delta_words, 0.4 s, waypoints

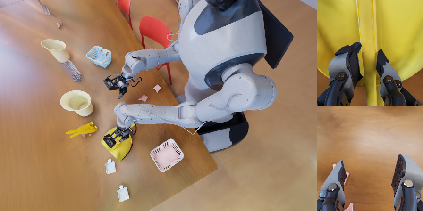R -265 841 485, -55 74 -40, -59 0 81, 70. L -224 929 231, -25 93 -25, -69 1 72, 20. Camera 969, 0 90 43, 100 0 0

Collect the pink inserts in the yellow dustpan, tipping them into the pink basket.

R right 4 down 1 near 6 tipaway 0 open 1 L left 4 up 29 near 4 tipnear 2 cw 1 tipleft 3 close 20
